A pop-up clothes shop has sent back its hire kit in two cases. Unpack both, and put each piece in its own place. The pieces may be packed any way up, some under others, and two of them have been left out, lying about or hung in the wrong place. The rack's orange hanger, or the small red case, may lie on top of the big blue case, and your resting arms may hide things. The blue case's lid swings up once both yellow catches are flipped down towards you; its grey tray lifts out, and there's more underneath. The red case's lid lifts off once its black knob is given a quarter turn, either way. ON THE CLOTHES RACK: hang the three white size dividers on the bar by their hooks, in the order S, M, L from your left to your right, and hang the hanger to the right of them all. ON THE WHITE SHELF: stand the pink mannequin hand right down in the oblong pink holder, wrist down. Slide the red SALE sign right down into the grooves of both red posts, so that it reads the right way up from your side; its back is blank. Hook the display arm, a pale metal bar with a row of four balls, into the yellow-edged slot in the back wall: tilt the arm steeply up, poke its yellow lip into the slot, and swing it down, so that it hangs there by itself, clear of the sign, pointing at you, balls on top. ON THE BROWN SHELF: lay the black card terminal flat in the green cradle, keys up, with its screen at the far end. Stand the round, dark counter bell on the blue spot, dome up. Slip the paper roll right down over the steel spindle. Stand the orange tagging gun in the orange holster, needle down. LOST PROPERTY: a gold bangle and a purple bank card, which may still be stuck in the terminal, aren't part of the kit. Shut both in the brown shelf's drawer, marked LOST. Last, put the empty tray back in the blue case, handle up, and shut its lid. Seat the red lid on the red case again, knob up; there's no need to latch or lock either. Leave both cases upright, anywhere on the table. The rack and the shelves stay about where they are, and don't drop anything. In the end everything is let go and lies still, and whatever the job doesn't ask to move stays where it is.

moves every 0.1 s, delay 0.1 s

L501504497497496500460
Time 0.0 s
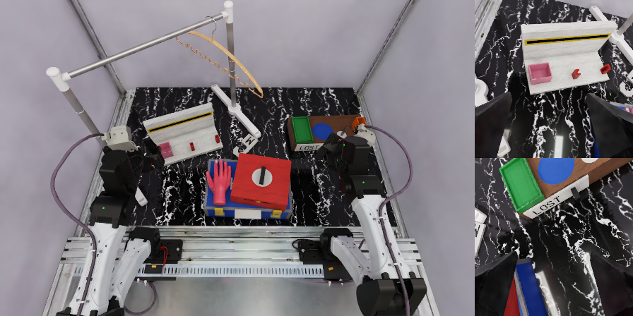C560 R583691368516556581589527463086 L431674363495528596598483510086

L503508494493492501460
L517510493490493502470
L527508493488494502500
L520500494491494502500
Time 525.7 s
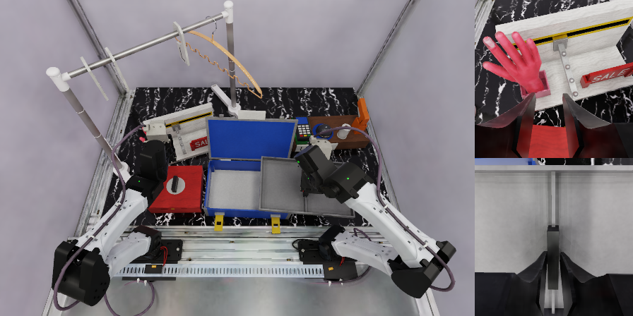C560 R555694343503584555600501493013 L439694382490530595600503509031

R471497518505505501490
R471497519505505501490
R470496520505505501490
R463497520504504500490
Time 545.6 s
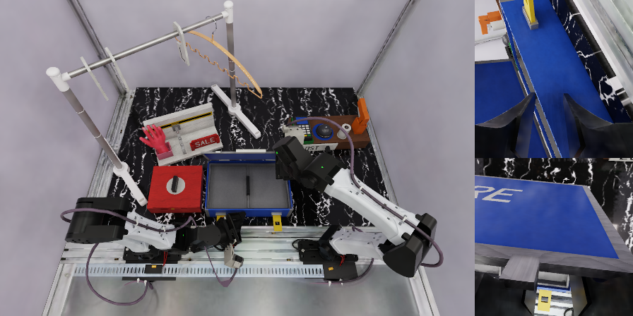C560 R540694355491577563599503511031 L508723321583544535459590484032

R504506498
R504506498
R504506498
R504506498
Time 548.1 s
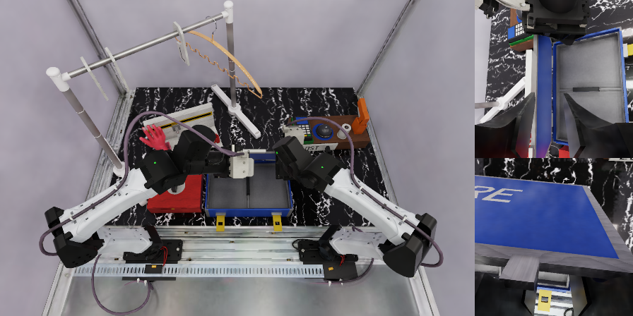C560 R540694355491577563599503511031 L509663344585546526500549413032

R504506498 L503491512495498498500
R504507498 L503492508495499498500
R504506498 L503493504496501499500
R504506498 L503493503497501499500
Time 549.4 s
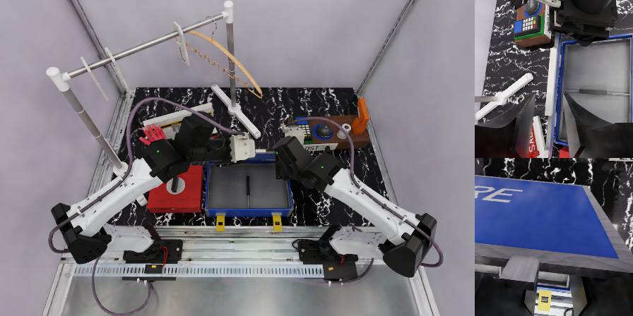C560 R540694355491577564599503511031 L509661351584546529507544411032

R504506498 L502496499
R504506498 L501498499
R504506498
R504506498
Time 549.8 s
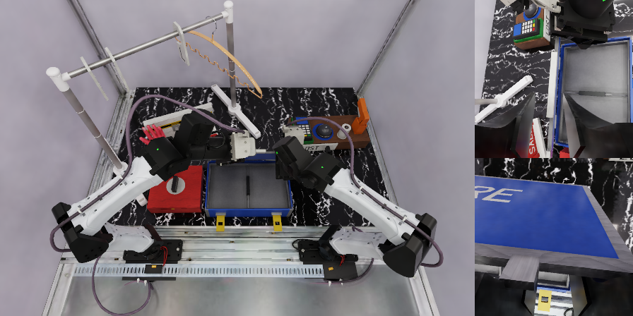C560 R540694355491577564599503511031 L510660351585545527506543410032

R504506498
R504506498
R504506498
R504506498
R504506498 L501502504
R504506498 L502505507501501498500
R504506498 L502509508
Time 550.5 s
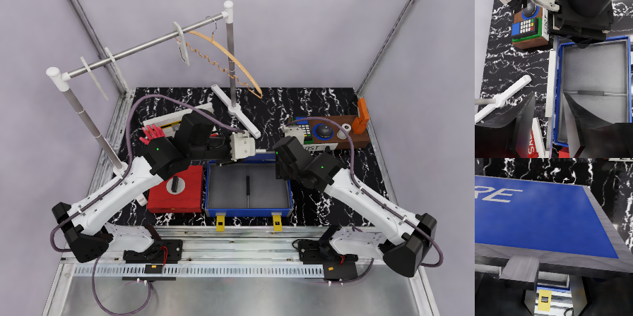C560 R540694355491577564599503511031 L510661351585546527506543410032

R504506498 L502512508501501498500
R504506498 L502516506
R504506498 L502516506
R504506498 L502515506
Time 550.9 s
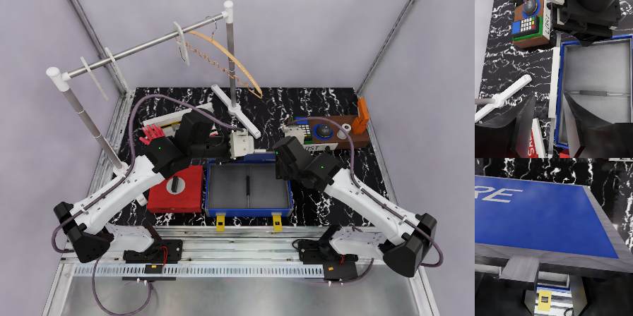C560 R540694355491577564599503511031 L509663354585545527506542410032

R504506498 L503514505
R504506498 L502515505501501500500
R504506498 L502515506
R504506498 L501511508500501500500
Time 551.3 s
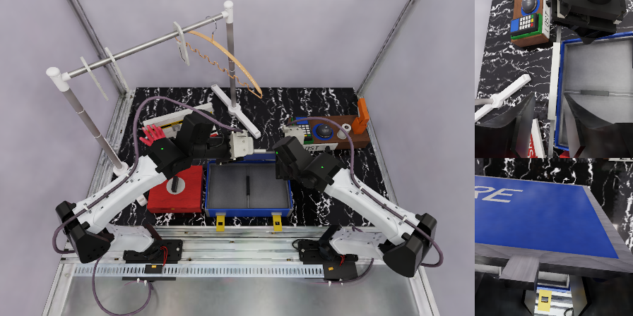C560 R540694355491577564599503511031 L509666355585545527506542410032

R504506498 L501510509
R504506498 L502508507500501501500
R504506498 L502504504
R506507497498502498500 L503502501
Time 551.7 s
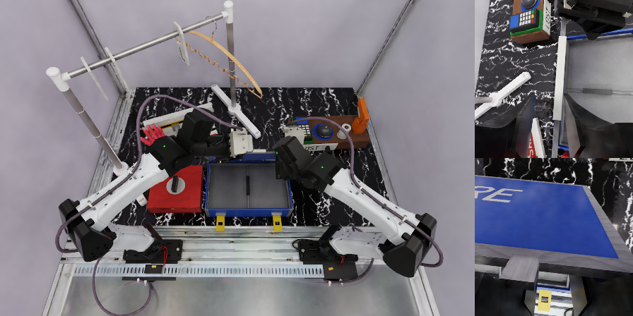C560 R540694355491577564599503511031 L509669358584547527506541409032

R507508496497502497500 L502500500
R509504489497503496500 L502499500
R512500482496503496500
R513494475496502496500
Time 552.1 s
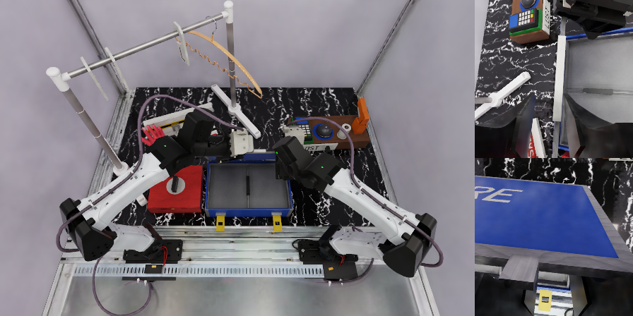C560 R540694355492577564600503509031 L509669358584547527506542409032

R513487470497501496500
R509477469500496498500
R507469471502493501500
R516467482505488502500
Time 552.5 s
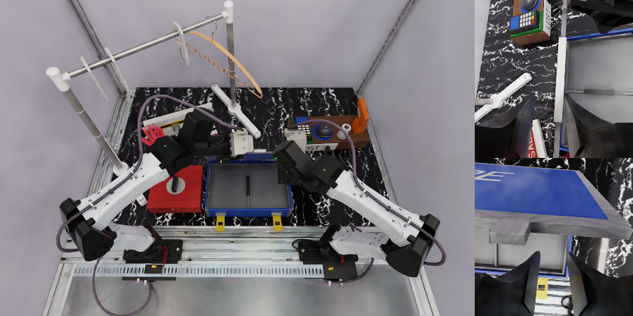C560 R542690349494578562600500510031 L509668358585546527505542410032

R525469492508483502500
R534474501509481501500
R536479506509480500500
R526487506508479499500
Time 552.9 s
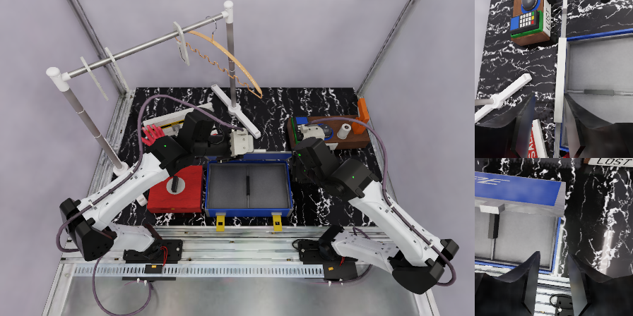C560 R554680351488570570599503514031 L509668358585546527505542410032

R521494506506479498500
R520496507506479499500
R516495505506481500500
R517493505507483501500
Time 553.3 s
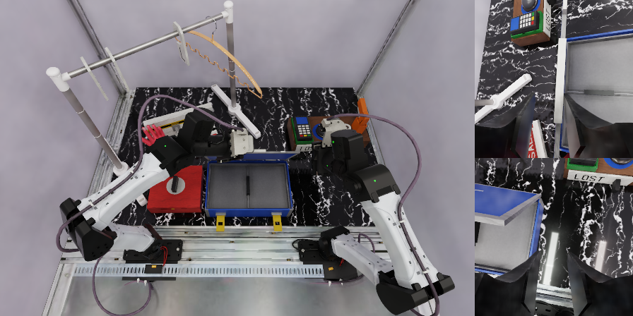C560 R568678355488568573599500516031 L510668358585545526505542410032

R514491505508482501500
R512491506508483502500
R512490507508485501500
R504490507508484501500
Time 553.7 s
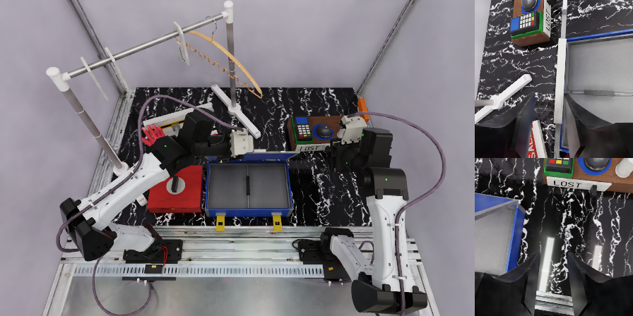C560 R579677357488565575599499517031 L510668358585545526505542410032

R500489506508484501500
R499486506508486501500
R496485505508487501500
R494485504508488501500
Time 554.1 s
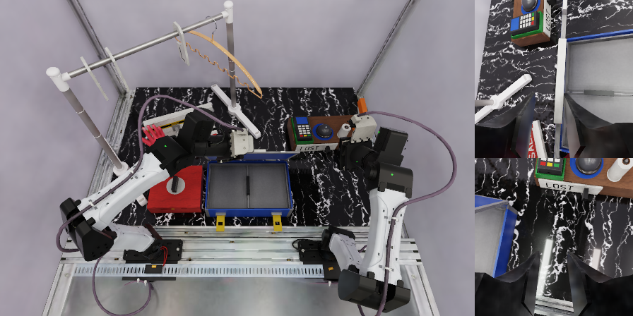C560 R584677359485564575598500520031 L510668358585545526505542410032

R493486503507490501500
R493486502507491501500
R494486503506492501500
R495487503506493501500
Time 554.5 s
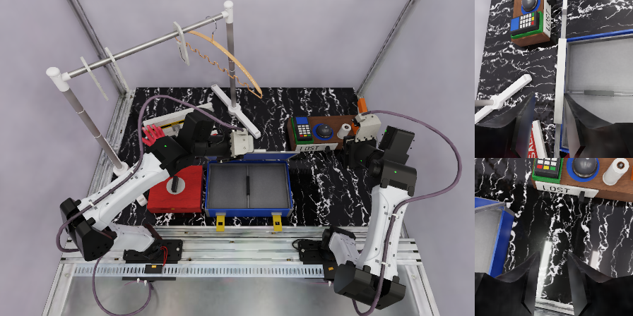C560 R586676360484563576598499520031 L510668358585545526505542410032

R494487502506493501500
R491488501506493501500
R488488501506492501500
R487488501506491501500
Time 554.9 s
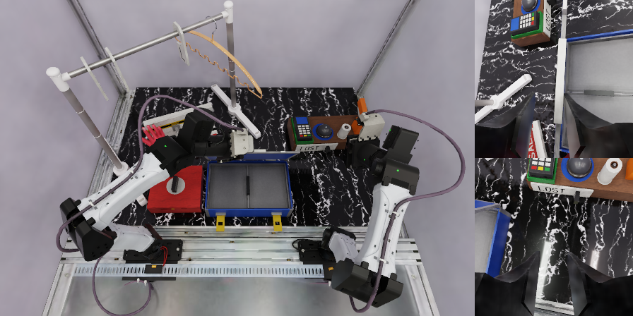C560 R588676360486563577598499519031 L510668358585545526505542410032

R487488501506491501500
R487488501506491501500
R488489501505493501500
R491491500504495501500
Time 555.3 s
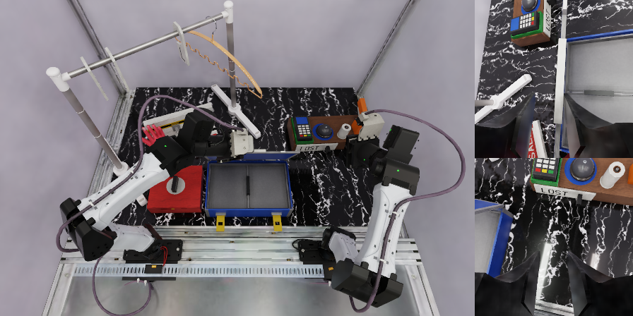C560 R587675360483561577597500522031 L510668358585545526505542410032

R493494500503496500500
R496497499
hold
hold
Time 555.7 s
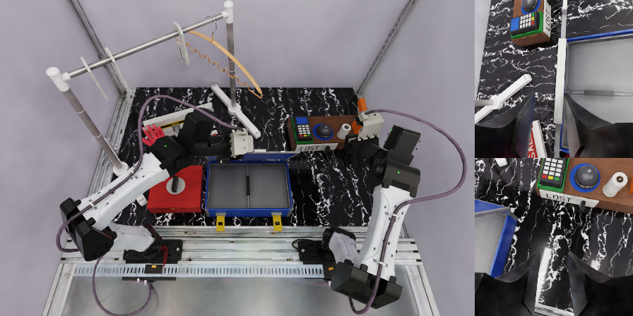C560 R585673360479558579597499526031 L510668358585545526505542410032

hold
hold
L498503498504497502500
L496505497509496505500
L495509486515495508500
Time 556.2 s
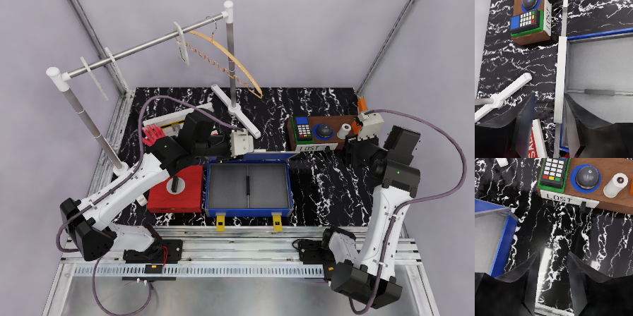C560 R585673360479558579596499526031 L508671358583548529507544410032

L497508476521496509500
L498510469524497509500
L498511469524496509500
L499508477519496507500
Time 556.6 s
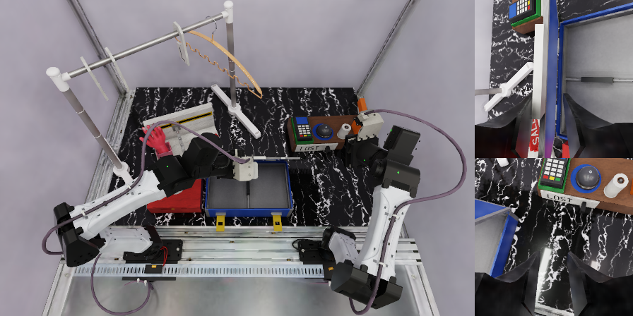C560 R585673360479558579596499526031 L508677347577551539500560420032

L500511480518495506500
L501515480517495506500
L502516479516496505500
L503521478515496506500
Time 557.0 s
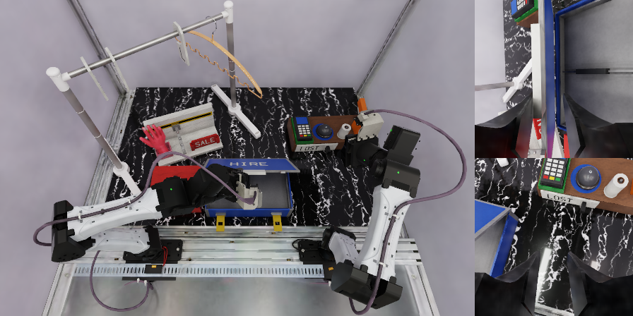C560 R585673360479558579596499527031 L507684338572551548495572431032

L503522480515495504500
L504522482514494503500
L505526482513495504500
L506528484512495504500
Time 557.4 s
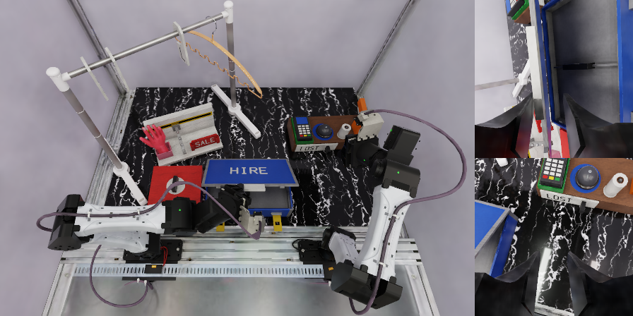C560 R585673360480558579597499526031 L508694331567549555489581442032

L505532483511495504500
L504536485511495505500
L504538486511494505500
L504527491508494502500
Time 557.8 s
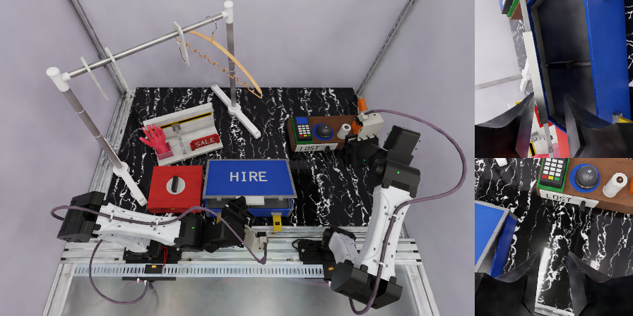C560 R585673360480558579597499526031 L508706326561549562481586452032

L503523494508494500500
L502519496507494499500
L502513497505495498500
L501515497505495499500
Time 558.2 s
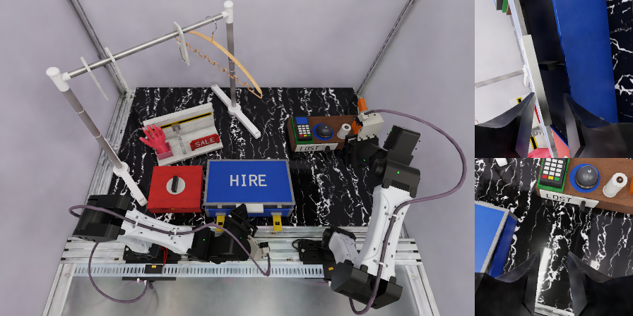C560 R585673360480558579597499526031 L509714324557547568477588458032

L501513498505495499500
L500514498505495499500
L500514498504496500500
L499511498503497500500
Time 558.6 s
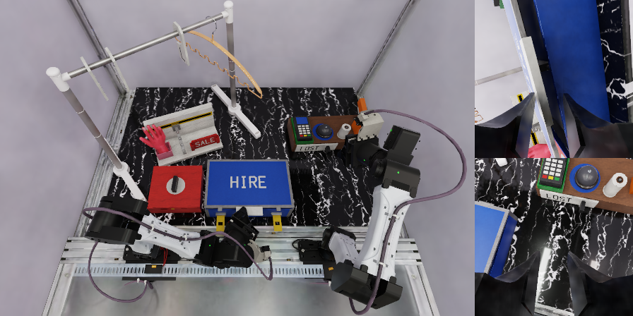C560 R585673360480558579597499526031 L509719324554545572476589462032

L499508498502498500500
L499509498
L498510498502499501500
L498511498502499502500
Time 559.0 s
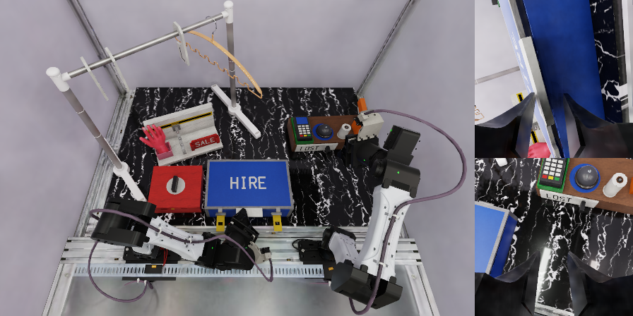C560 R585673360480558579597499526031 L509721324553544573476590463032

L498509498502499502500
L498506498
L498505498
L498505498
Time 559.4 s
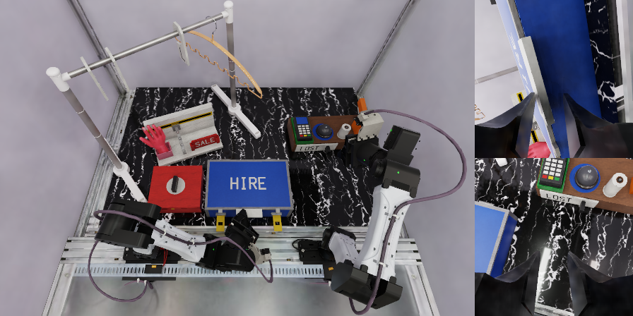C560 R585673360480558579597499526031 L509722323552543573475590464032

L498504498
L498504498
L498504498
L498504499
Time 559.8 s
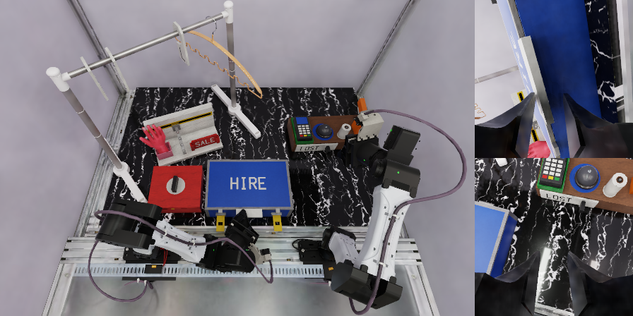C560 R585673360480558579597499526031 L508722323552542574476591465032

L499504499
L499504499
L499504499
L499504499
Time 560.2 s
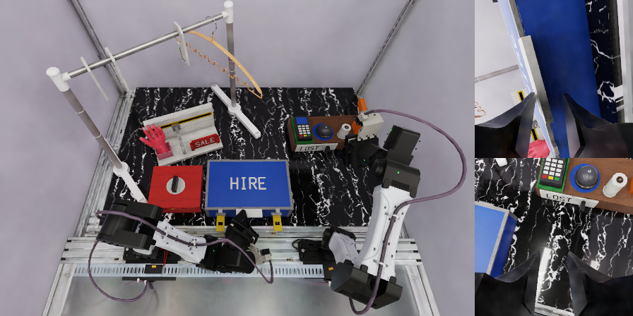C560 R585673360480558579597499526031 L508722323552542575477591465032

L499504499
L499504499
L497500499499500503500
L495497499499500504500
L495496496499499504500
L496495492
L497495489
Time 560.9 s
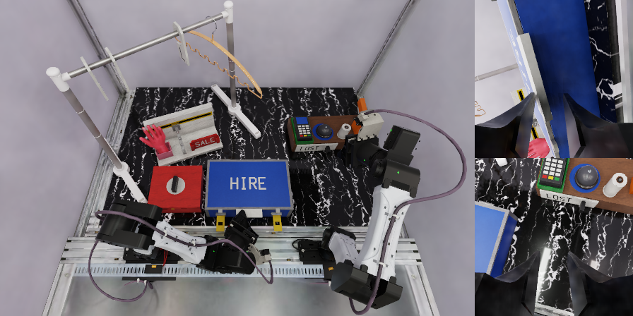C560 R585673360480558579597499526031 L507722322550543575475590465032

L499495487
L501495486
L503495485
L503495486
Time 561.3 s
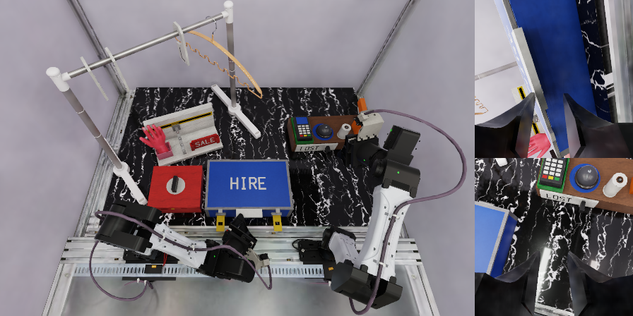C560 R585673360480558579597499526031 L506722319549544575473590465032

L503494487
L503490488500500500500
L503485489501500501500
L507471490
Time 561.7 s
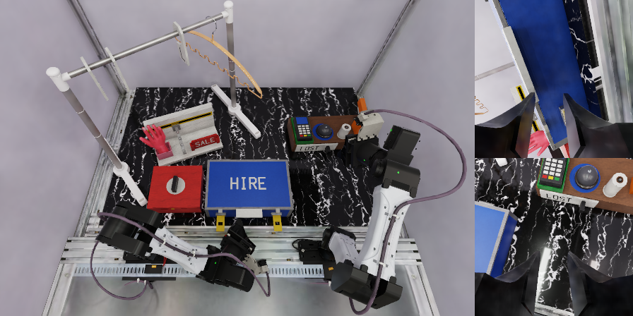C560 R585673360480559579597499526031 L504723315548546574469588465032

L507461492501500497500
L510459494500500494500
L511459496499500491500
L511467498499500491500
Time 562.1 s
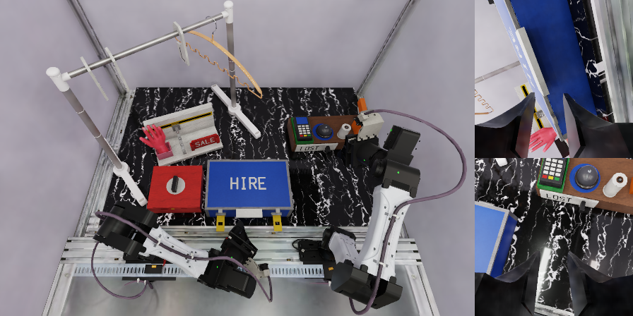C560 R585673360480559579597499526031 L505717312548547574469588464032

L509474499500500493500
L508479499501500494500
L508480499501500494500
L509480499500500493500
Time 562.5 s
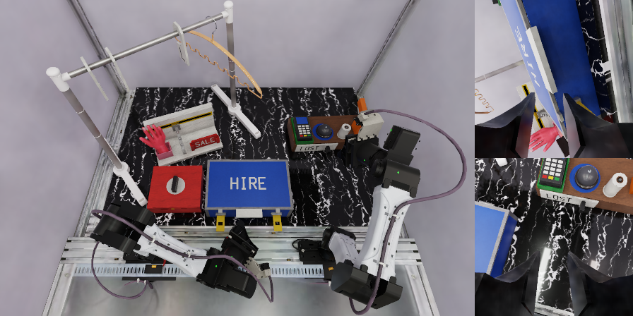C560 R585673360480559579597499526031 L506716312549547574469588464032

L509480499500499493500
L508481500501499494500
L505485500501499496500
L501492502
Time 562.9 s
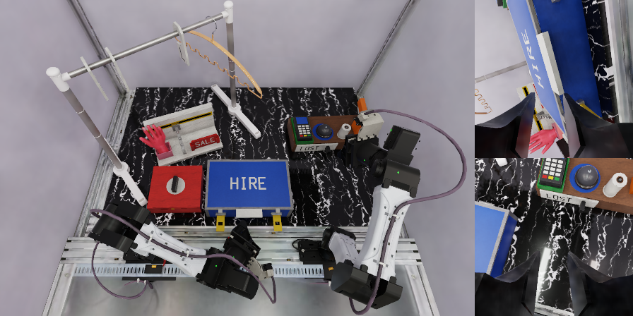C560 R585673360480559579597499526031 L508712311551545573474589462032

L499497503
L499498502
L499499502
hold
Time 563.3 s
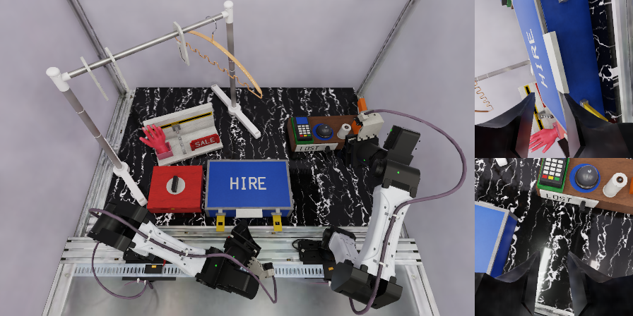C560 R585673360480559579597499526031 L508711311551544574475590464032

hold
hold
hold
hold
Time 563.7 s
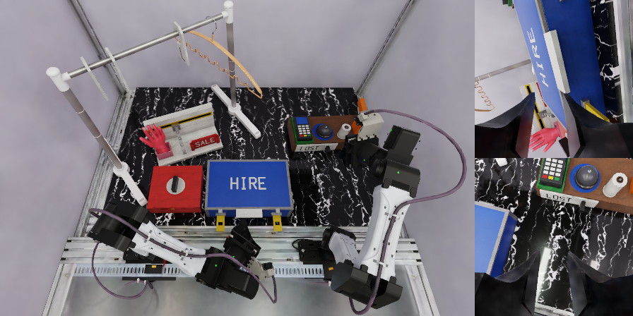C560 R585673360480559579597499526031 L508711312551544574474590464032

hold
hold
hold
hold
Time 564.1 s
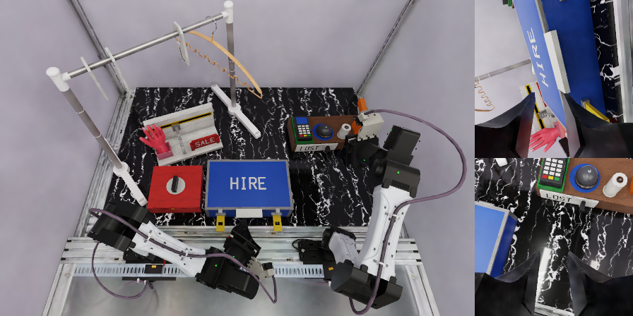C560 R585673360480559579597499526031 L508711312551544574474590464032

hold
hold
hold
hold
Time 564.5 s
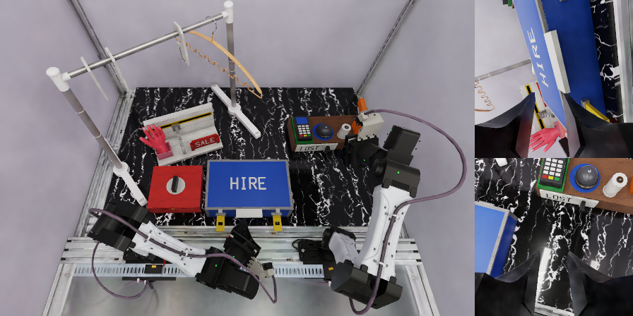C560 R585673360480559579597499526031 L508711312551544574474590464032

done
